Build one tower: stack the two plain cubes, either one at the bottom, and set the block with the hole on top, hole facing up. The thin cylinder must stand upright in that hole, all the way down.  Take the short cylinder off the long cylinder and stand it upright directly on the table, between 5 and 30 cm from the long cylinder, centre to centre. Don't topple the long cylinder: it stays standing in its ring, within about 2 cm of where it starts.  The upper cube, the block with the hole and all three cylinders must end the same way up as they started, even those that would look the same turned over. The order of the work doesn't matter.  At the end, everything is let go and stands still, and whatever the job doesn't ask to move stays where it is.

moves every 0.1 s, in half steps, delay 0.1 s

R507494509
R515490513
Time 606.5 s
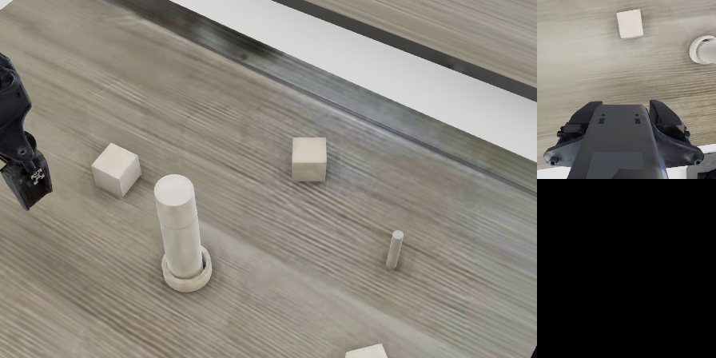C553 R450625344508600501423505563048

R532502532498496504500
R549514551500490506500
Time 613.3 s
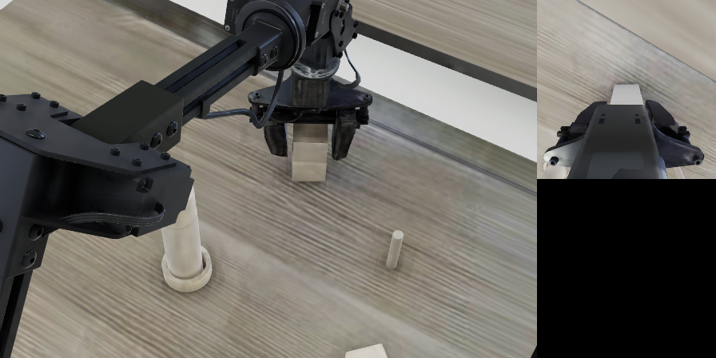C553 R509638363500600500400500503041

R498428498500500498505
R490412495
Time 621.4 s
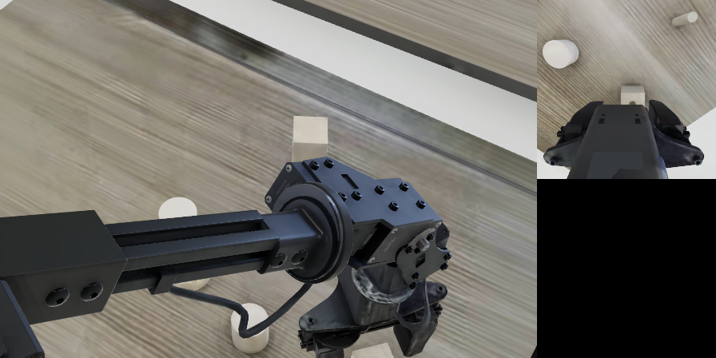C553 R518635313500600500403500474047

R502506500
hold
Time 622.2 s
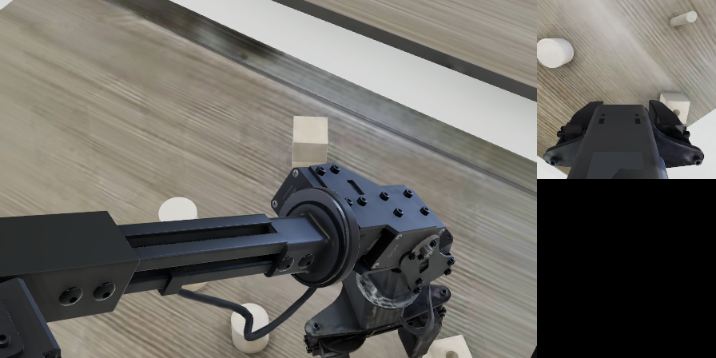C553 R519635313501600501404502473047

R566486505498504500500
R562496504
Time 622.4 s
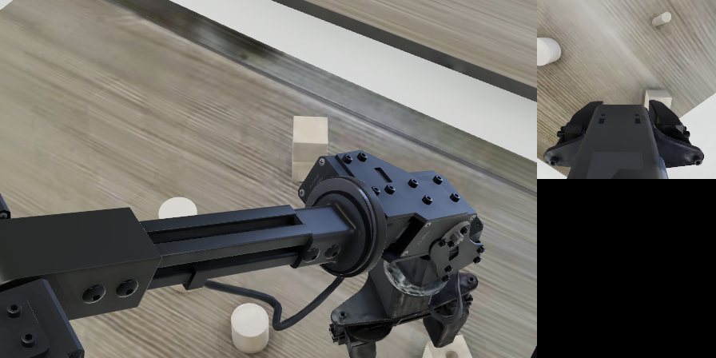C553 R525633314502600502403502474047

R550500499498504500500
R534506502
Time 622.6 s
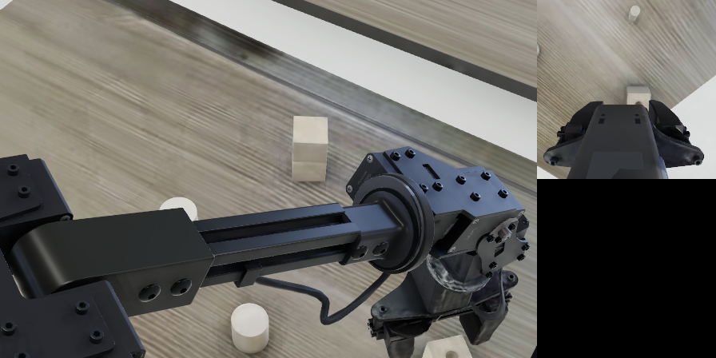C553 R532634315502600502403502476047

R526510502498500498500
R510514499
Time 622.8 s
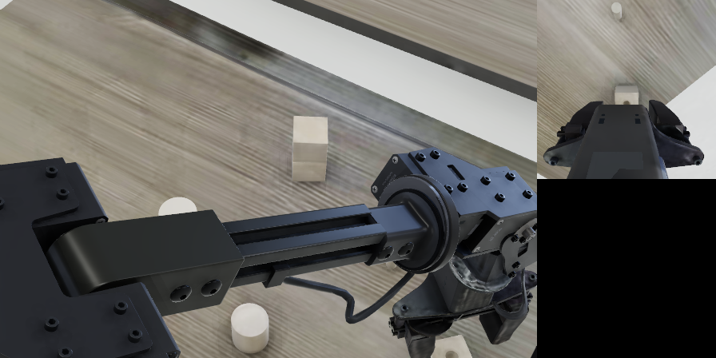C553 R534635315502600501403502476047

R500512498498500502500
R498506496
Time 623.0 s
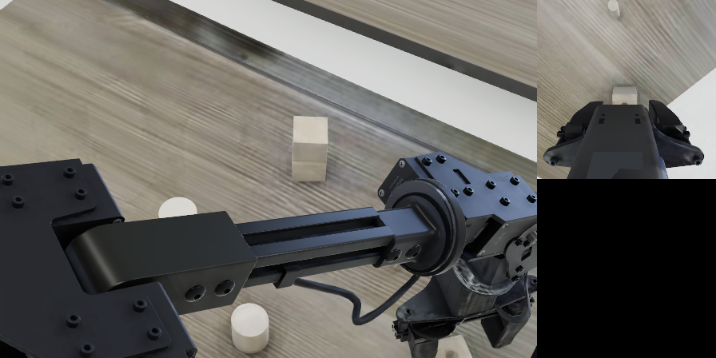C553 R534636315501600501403501476047

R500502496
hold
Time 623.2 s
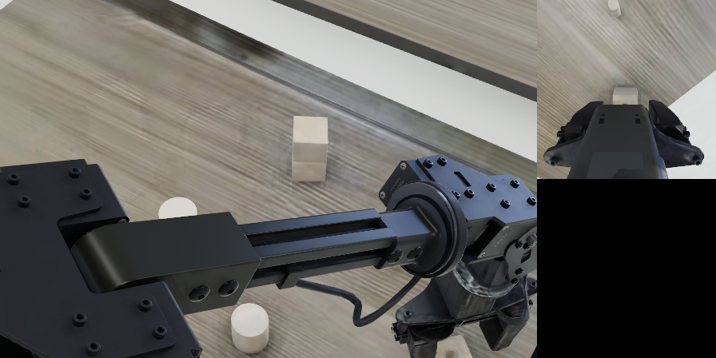C553 R534636315501600500403501476047

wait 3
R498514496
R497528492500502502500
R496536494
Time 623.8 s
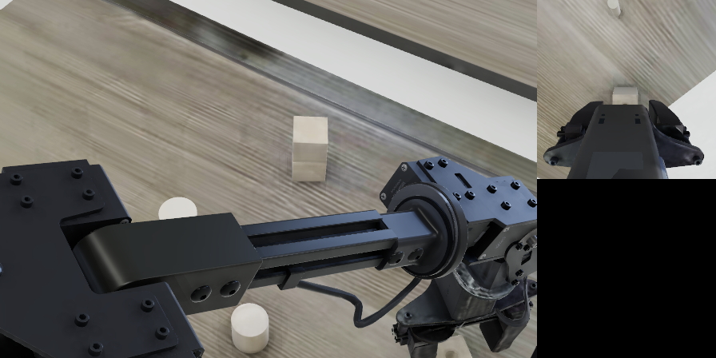C553 R534638315501600500403501476047

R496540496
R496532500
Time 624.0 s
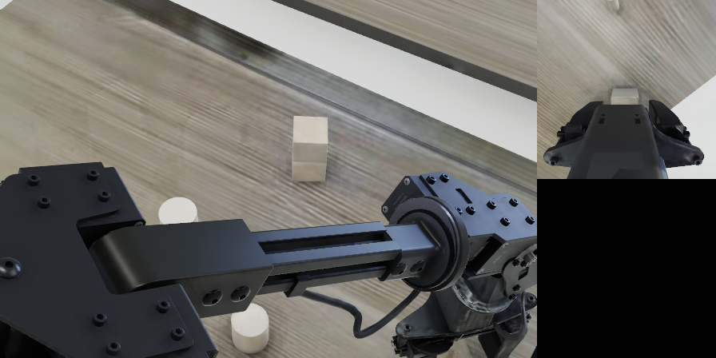C553 R534641314501600500403501477047

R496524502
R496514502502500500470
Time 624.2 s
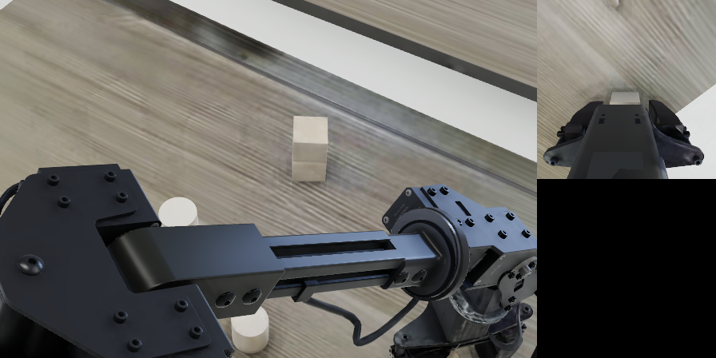C553 R534644314500600500403500477047

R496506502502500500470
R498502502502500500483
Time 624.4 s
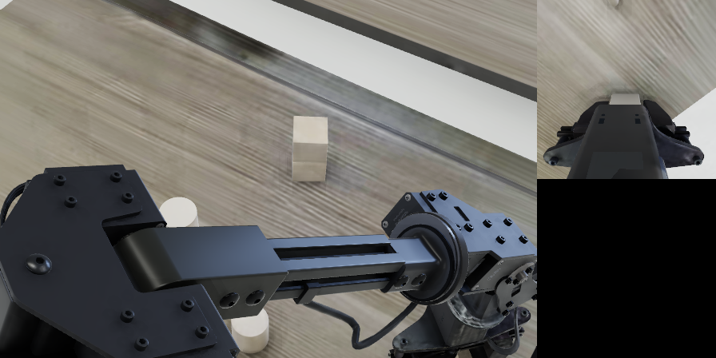C553 R534645314501600500403501477032

R498502502500500500490
R498502500500500500490
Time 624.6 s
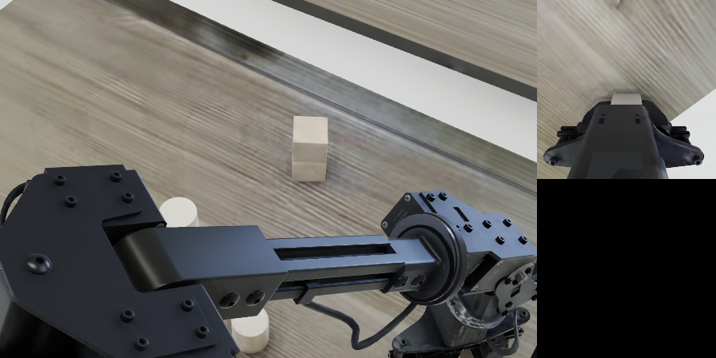C553 R534645314501600500403501476029

R498500502502500500490
R502478502
R504456502500502498490
R495436520
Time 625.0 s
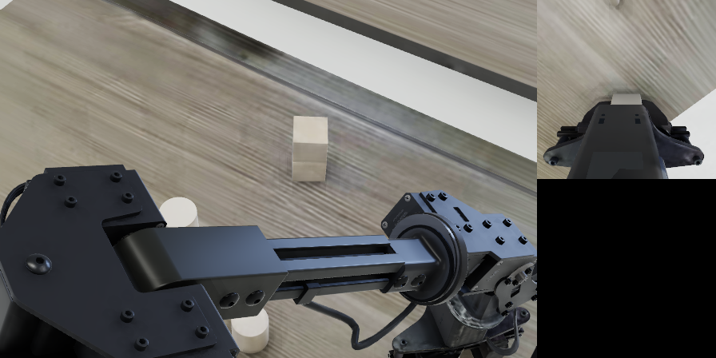C553 R534645313500600499403499476029

R483424537
R475422568502508496490
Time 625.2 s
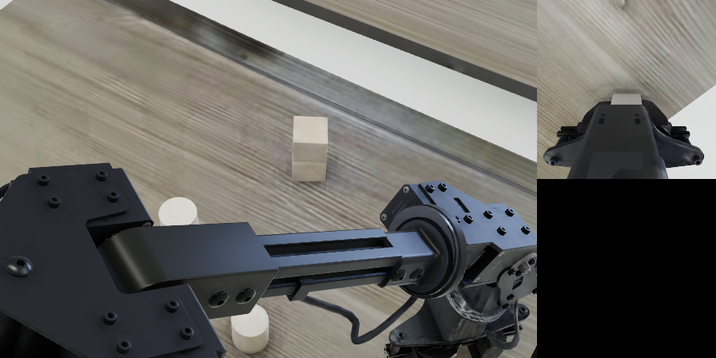C553 R533640314498600499402498479029

R459430595502510496490
R448452607500512498490
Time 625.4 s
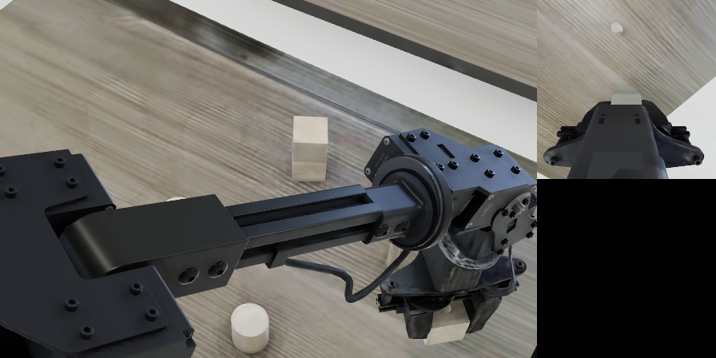C553 R530633321499600499401499484029

R446468611498516500490
R446474611498514500490
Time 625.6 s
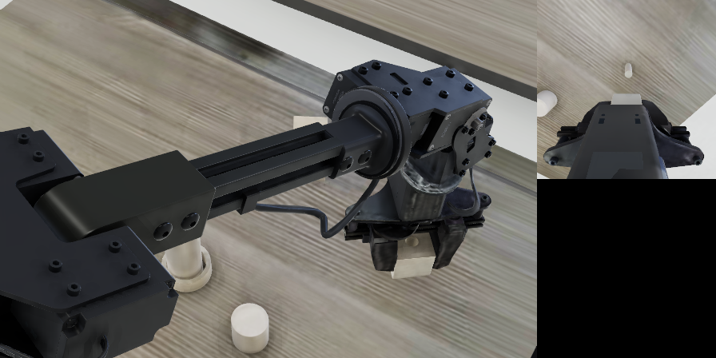C553 R525628332500600500400500491029

R446478613500514498490
R451490597498510500490
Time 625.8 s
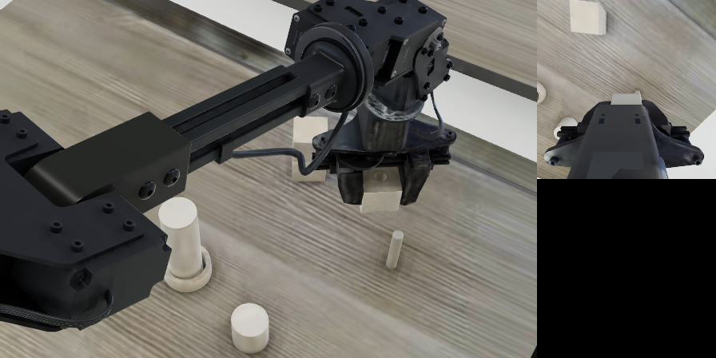C553 R518625347501600501400501499029

R458492585498508500490
R469498566498506500490
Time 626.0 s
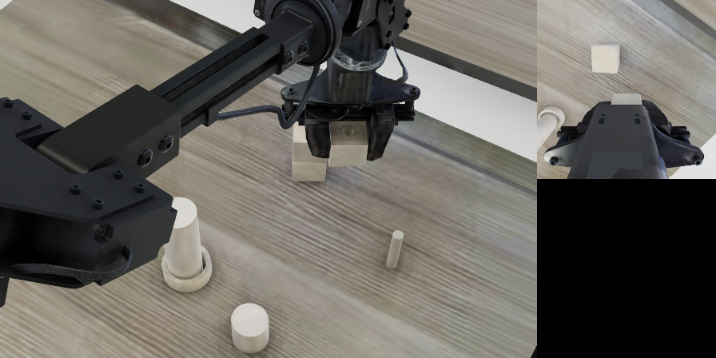C553 R514624354500600501400500501029

R477504548498502498490
R486510531500502498490
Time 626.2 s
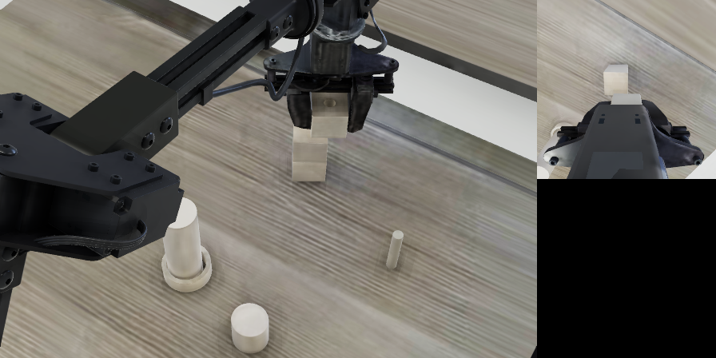C553 R511625361500600501400500504029

R493512520
R497514508
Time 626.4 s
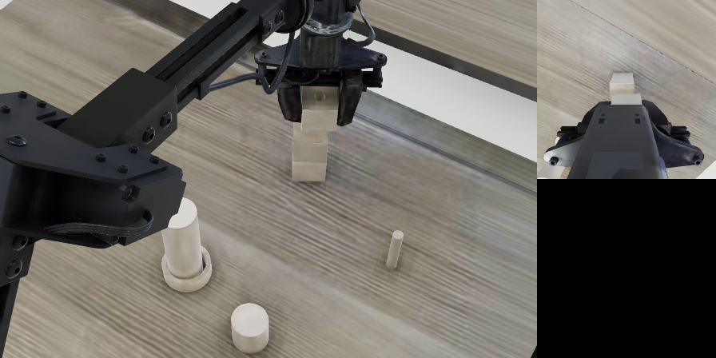C553 R510627362500600501400500504029

R498514502
R496506502
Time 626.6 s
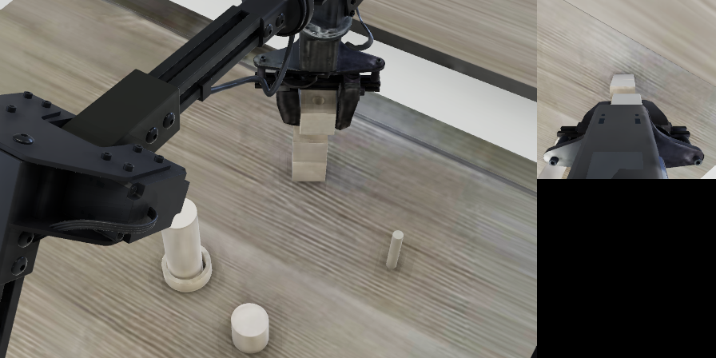C553 R510628363500600500400500504029

hold
hold
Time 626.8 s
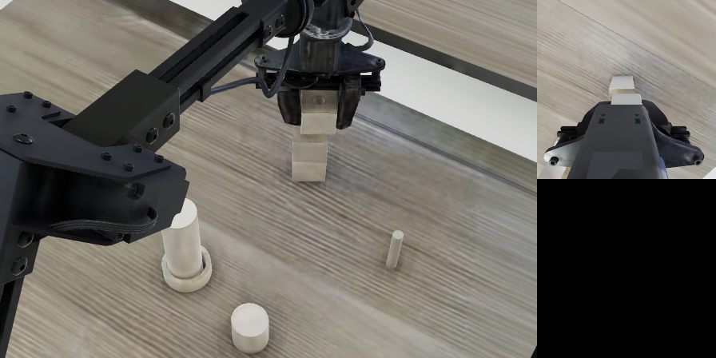C553 R510628363500600501400500504029

hold
hold
hold
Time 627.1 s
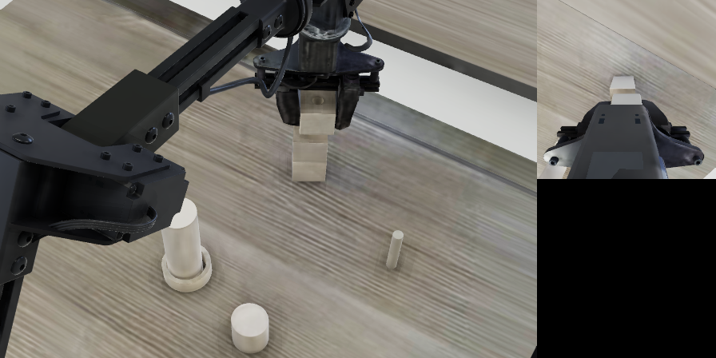C553 R510628363500600501400500504029

hold
hold
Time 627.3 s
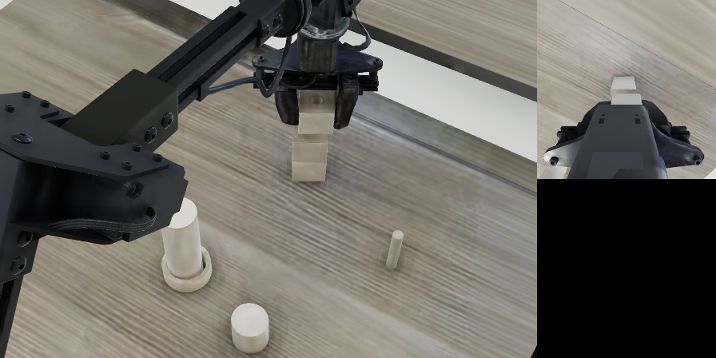C553 R510628363500600501400500504029

hold
R498502500
R494506500
R494512500
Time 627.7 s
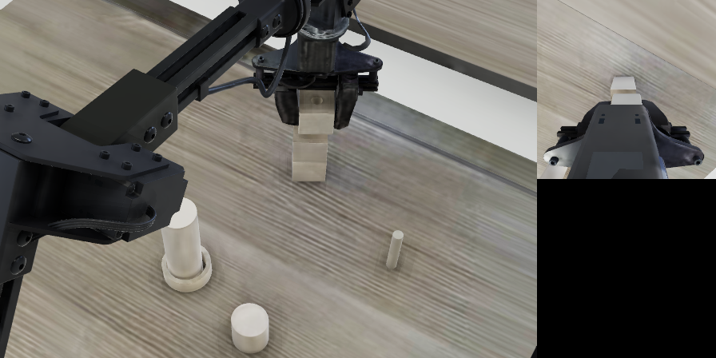C553 R509629363500600501400500504029

R496518498498500502490
R498514500
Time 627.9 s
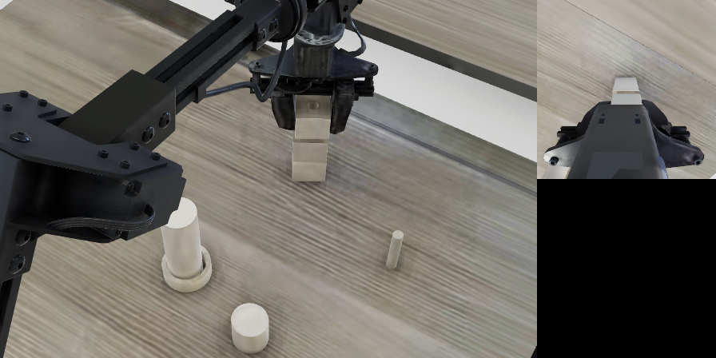C553 R509630363500600501400500504029

R500508500
R500508500500500500514
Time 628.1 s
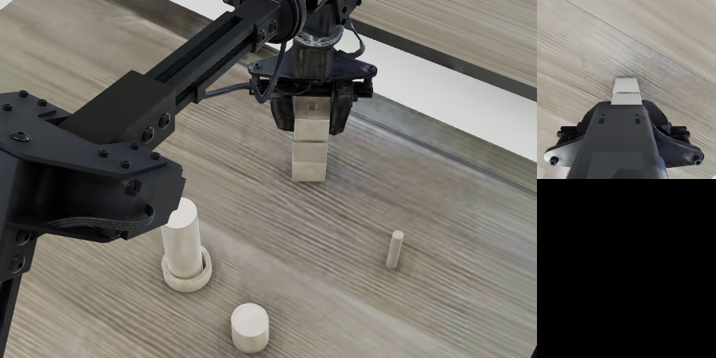C553 R509630363500600501400500504029

R500506500500500500511
R500506498498500502506
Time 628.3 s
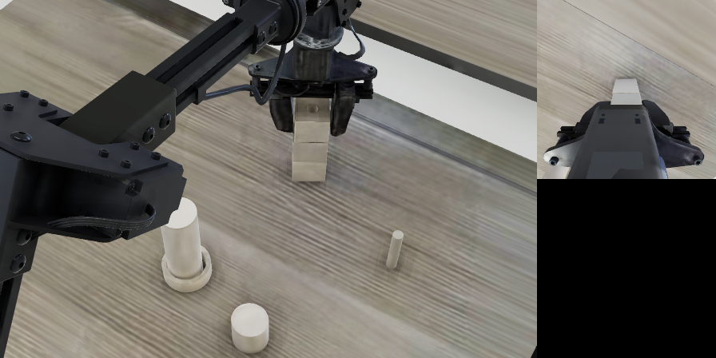C553 R509631363501600501400501504039

hold
hold
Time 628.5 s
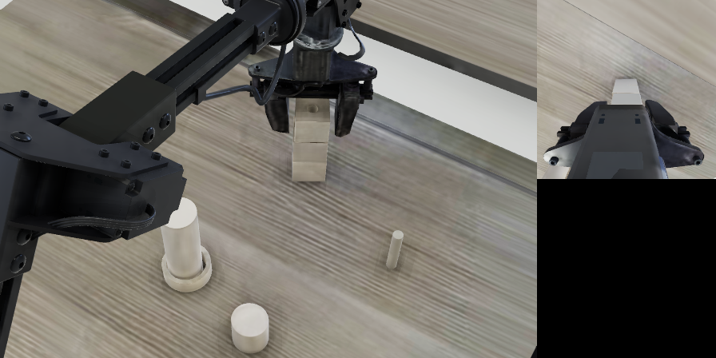C553 R509631363500600501400500504039

hold
R502474498500500498500
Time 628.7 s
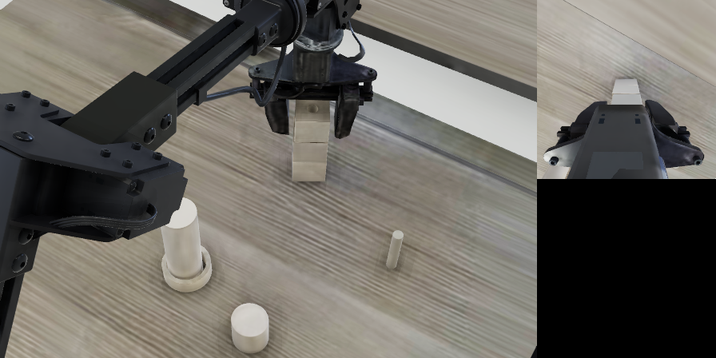C553 R509631363500600500400500504039

R506448498
R513434491
R519432485
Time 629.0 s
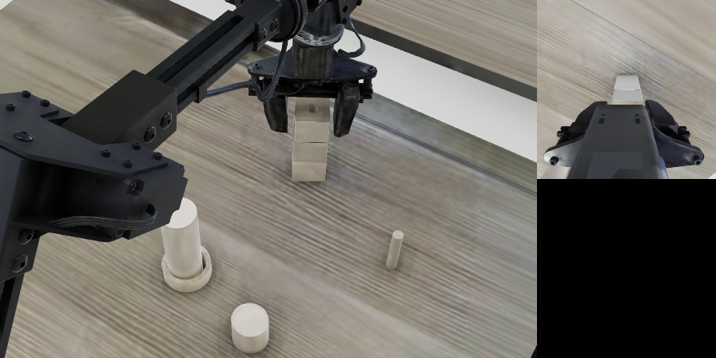C553 R509629363499600498400499504039

R535458456504502498489
R549478433506502498489
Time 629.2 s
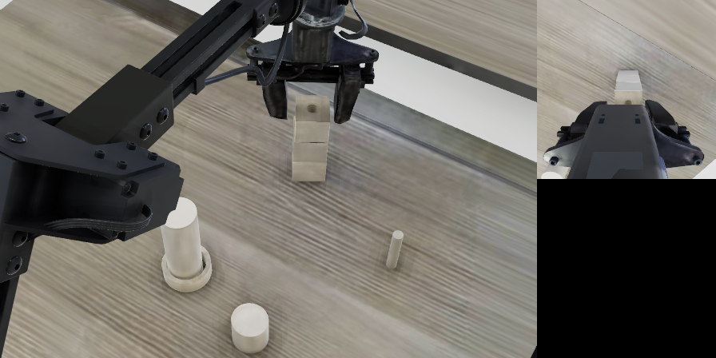C553 R509624361499600498400499503036

R560504410502506500494
R563522406502506500500
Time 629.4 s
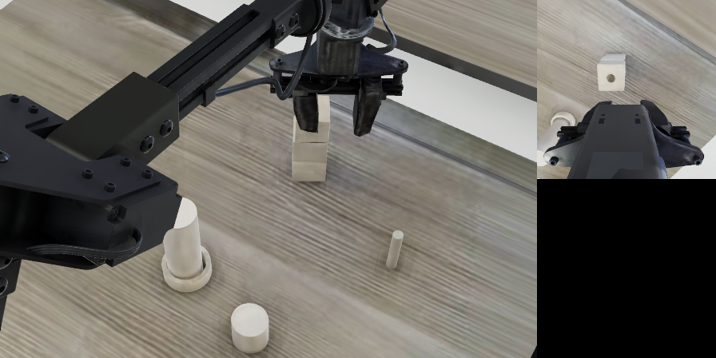C553 R515623354500600499400500503028

R547526427
R536522444
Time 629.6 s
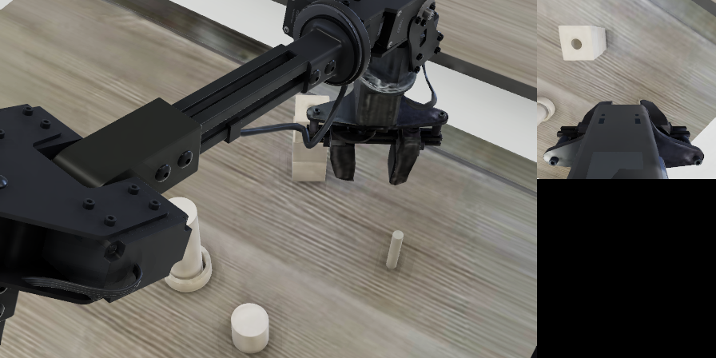C553 R521626344499600498400499505028

R520526467
R509530481500502502500
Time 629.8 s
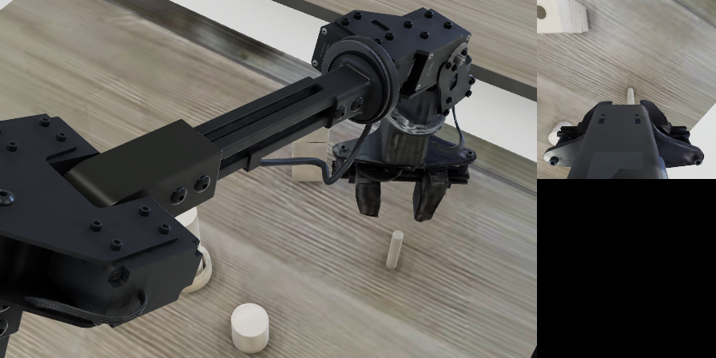C553 R525629339499600498400499506028

R505522492
R502516498
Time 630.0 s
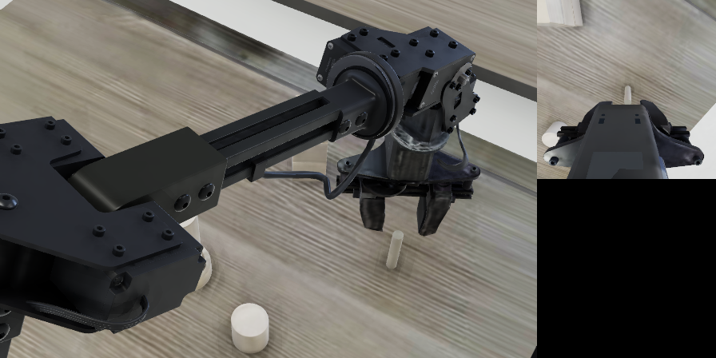C553 R525631338500600499400500506028

R500506500
hold
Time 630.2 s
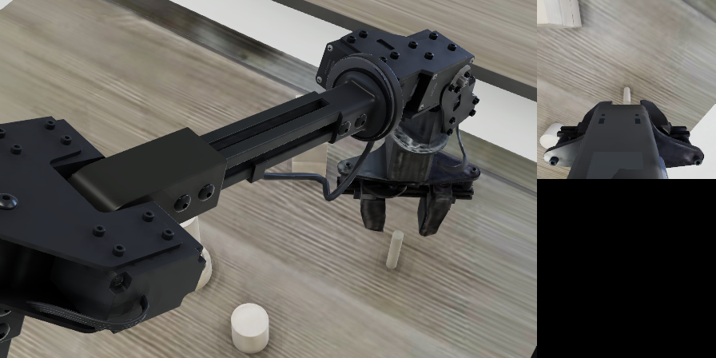C553 R525631338500600499400500506028

hold
hold
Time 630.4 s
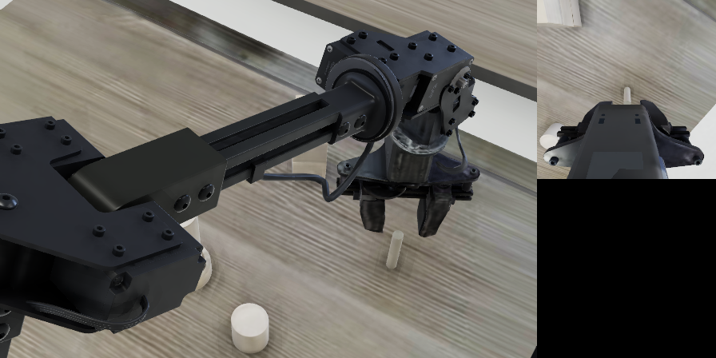C553 R525631338500600499400500506028

R502512496
R502522494
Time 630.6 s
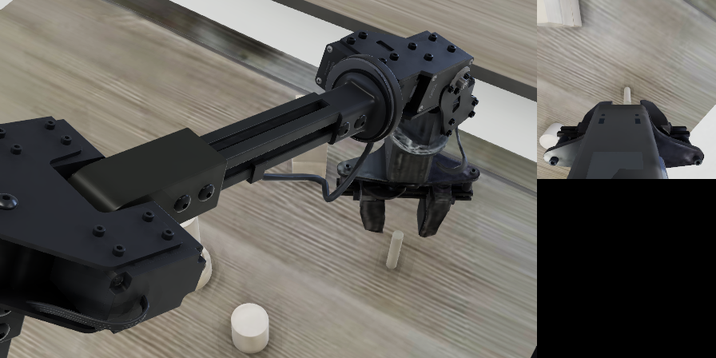C553 R525631338501600500400501505028

R500530494
R500532496
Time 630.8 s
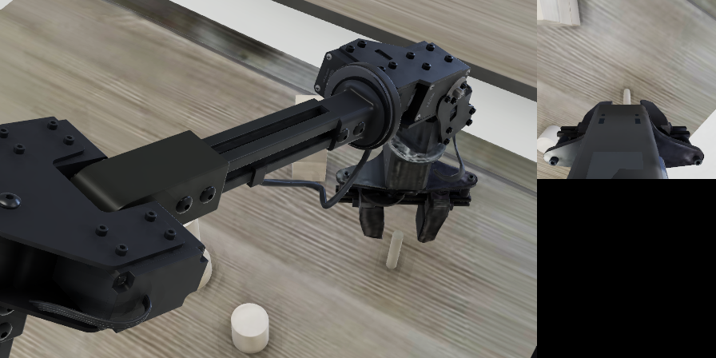C553 R525634338501600500400501505028

R500526496
R498520498
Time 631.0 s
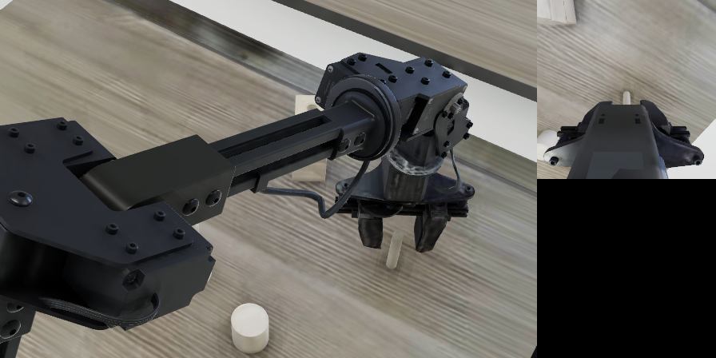C553 R525637338501600499400501505028

R500510500502502500472
R500504498502502500472
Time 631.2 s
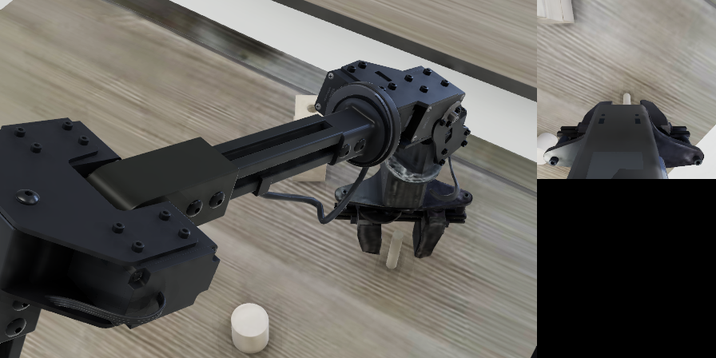C553 R525638338501600500400501505021

R500502500500500502487
R500502498500502502493
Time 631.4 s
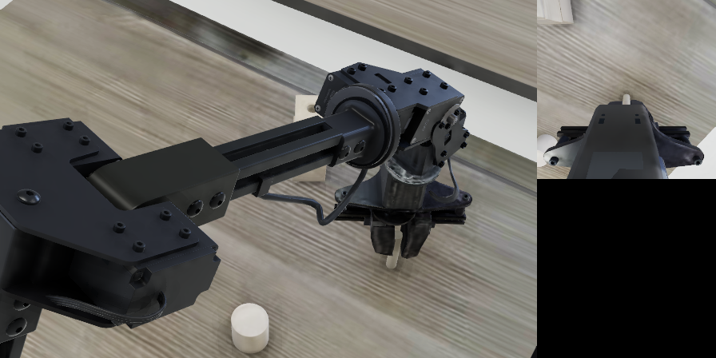C553 R525639338501600500400501505007

R500500498500502502493
R500500500500500502493
R498476504500500500493
R495454512502500498493
R480434529516502499493
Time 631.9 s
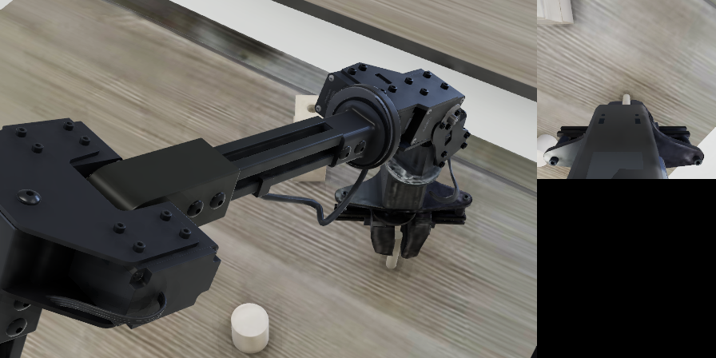C553 R525638337500600499400500505007

R467424544530504500493
R462408552550510499493
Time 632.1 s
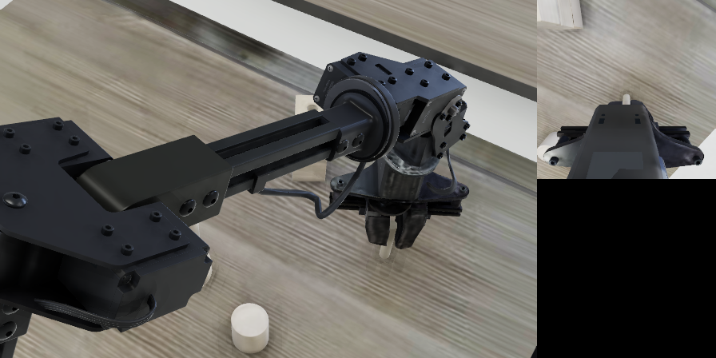C553 R524633340498600506400498507007

R458406557564510498493
R454420553562510498493
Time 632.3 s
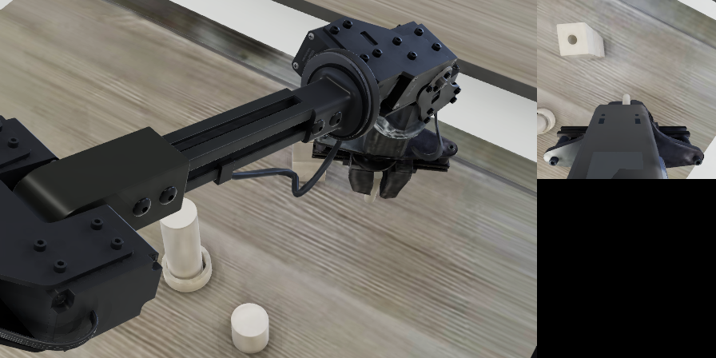C553 R519624346498597526401495511007

R454424553558510498493
R457452545542506499493
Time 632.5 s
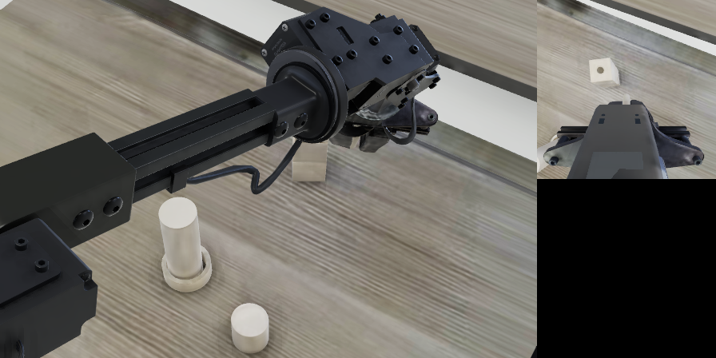C553 R515616352500588547401492514007

R463478536526504500493
R479510521512502501493
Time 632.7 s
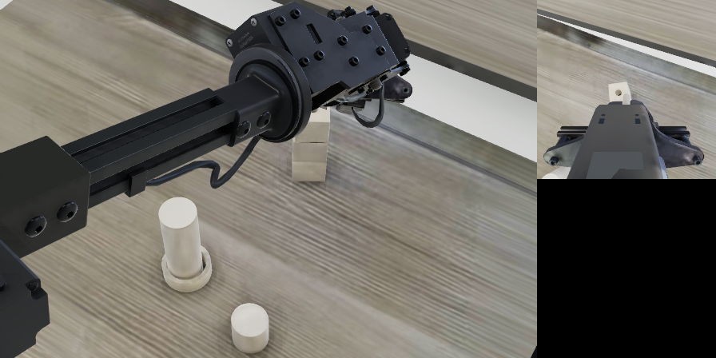C553 R511613356501581559402490515007

R489530509
R496524504494498500493
